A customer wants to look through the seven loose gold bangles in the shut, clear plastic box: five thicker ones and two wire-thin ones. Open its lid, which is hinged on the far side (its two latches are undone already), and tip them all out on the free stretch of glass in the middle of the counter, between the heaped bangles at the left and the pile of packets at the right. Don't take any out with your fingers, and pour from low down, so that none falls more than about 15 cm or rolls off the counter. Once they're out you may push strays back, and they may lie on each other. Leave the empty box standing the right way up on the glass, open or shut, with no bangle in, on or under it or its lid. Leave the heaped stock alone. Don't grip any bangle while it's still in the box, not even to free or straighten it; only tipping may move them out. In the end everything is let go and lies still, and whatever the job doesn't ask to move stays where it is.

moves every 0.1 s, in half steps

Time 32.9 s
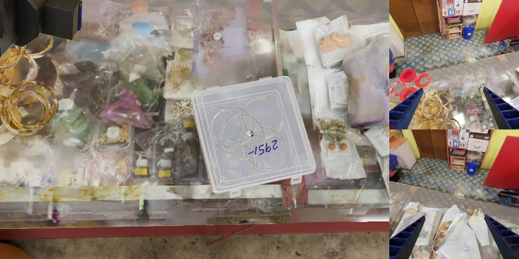C572 R628618332477558578596499529104e658618237 L470618329520557580598495478104e446622227

L522516482500510498460
L545530461500520496460
L565546441500528494460
L576552432500532494460
L582558426500534494460
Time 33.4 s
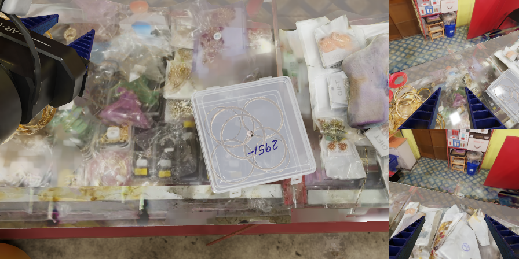C572 R628618332477558578596499529104e658618237 L485628316540555573590492457035e451628216

L584558426500534494460
L584562422499534492473
L584560422501536492490
L582560422501538492500
L583560420499540492500
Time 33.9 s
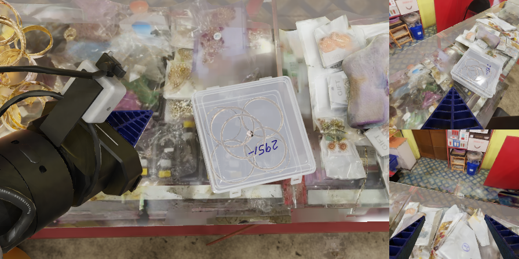C572 R628618332477558578596499529104e658618237 L507643296565551556569489429000e462633199

L577564420496526494500
L573566416496514496500
L571564411496512498500
L567564411496510498500
L563564441498506498500
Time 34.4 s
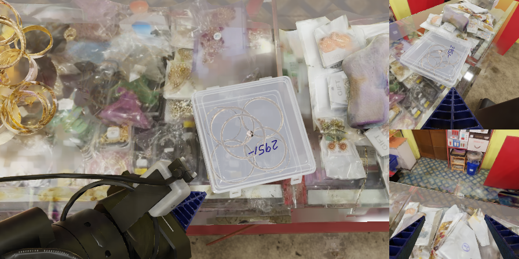C572 R628618332477558578596499529104e658618237 L525659275573551545559487420000e476633181

L559564469e511482465
L547552492e483486489
L536544497
L520522502
L508506501e490500505
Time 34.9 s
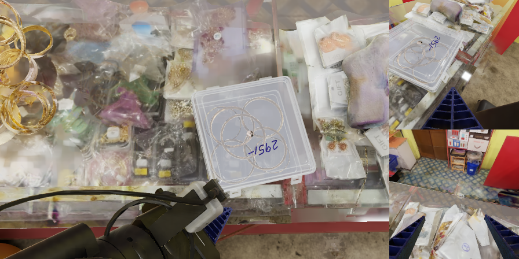C572 R628618332477558578596499529104e658618237 L533669274574550545558486420000e477631177

Le486498503
hold
hold
hold
L506516506498502500500
L511530515
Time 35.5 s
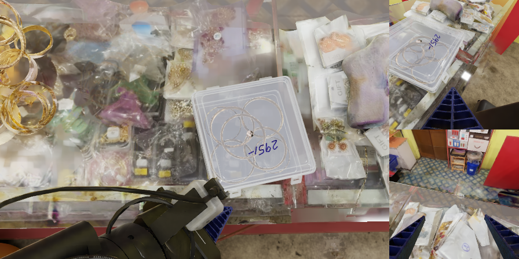C572 R628618332477558578596499529104e658618237 L534671274574551544558485420000e476631179

L512522523e473508532
L512508527e467506534
L507492517
L503478508
L502460504
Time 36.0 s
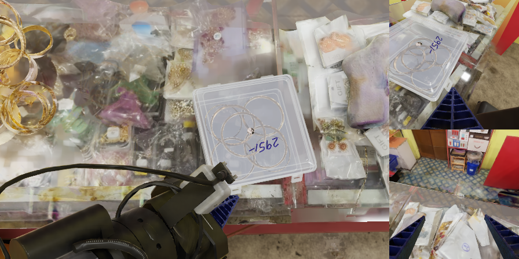C572 R628618332477558578596499529104e658618237 L536671278575551543558484420000e471633184

L500446506
L497434518e472500528
L494430530e466506545
L492424546500498502500
L491422558496496504500
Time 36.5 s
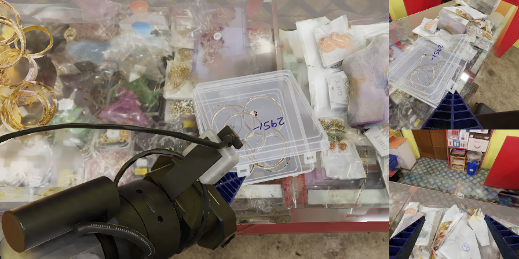C572 R628618332477558578596499529104e658618237 L535654284574552543559481421000e466634197

L486426579487488511500
L481432591479480516500
L480442599476478518500
L478460599470474520500
L481480593466472521500
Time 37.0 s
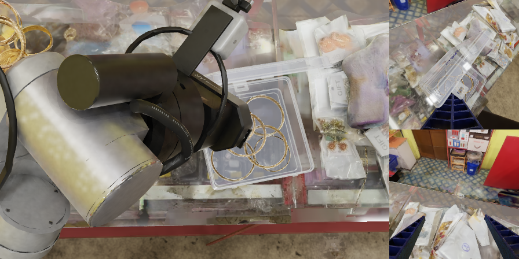C572 R628618332477558578596499529104e658618237 L530643306556572540577473442000e462630238

L481490589466472521500e497414644
L480506579462472521500e497408618
L474516572462472521500
L477526560462472521524
L480530555462470521524
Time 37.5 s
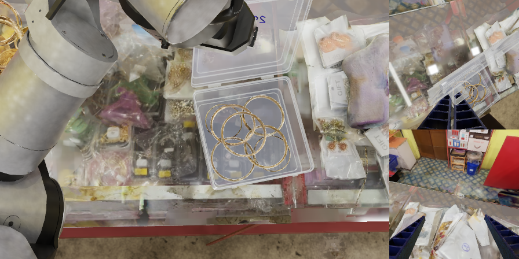C572 R628618332477558578596499529104e658618237 L524647324532592523593474474014e467613266

L485536511460470521517e526442552
L490542471460470521500e513454533
L486546455462470523500
L490546447462470521500
L494542449465474517500
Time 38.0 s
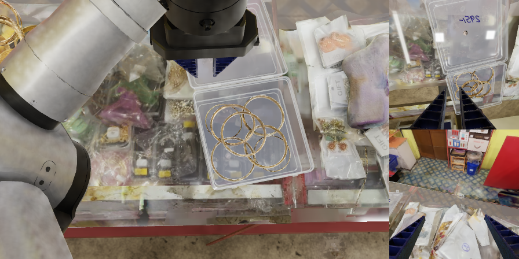C572 R628618332477558578596499529104e658618237 L522658316513599495599488508023e473604274

L492538455467476517500
L491530465475480514500
L494524473481486513500
L497512488491494507500e506486506
hold
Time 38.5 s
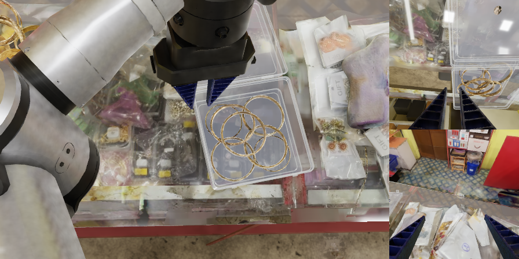C572 R628618332477558578596499529104e658618237 L520664308505598478598500522023e476601277

hold
hold
hold
L502516502
L502534502
L500540496
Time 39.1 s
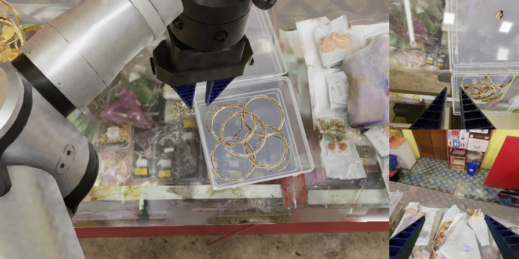C572 R628618332477558578596499529104e658618237 L521668309505598479598500522023e476601277

L500536494e490492499
L500526494e486482503
L492520499
L498510500500500500477
L500504498500500500477
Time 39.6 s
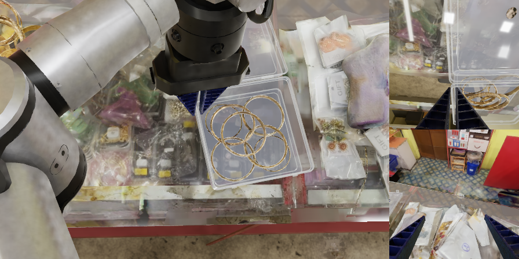C572 R628618332477558578596499529104e658618237 L521673308505598479598500522006e475600277

L500502498500500500489
hold
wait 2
L498484500506500500498
L498468502512500503498
L502452504522500504498e464456499
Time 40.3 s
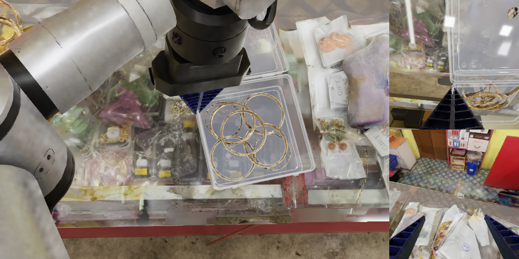C572 R628618332477558578596499529104e658618237 L520669308504599485597500523002e472599276

L504446504528502504498e460444499
L500464502516504503498
L502488498
hold
hold
hold
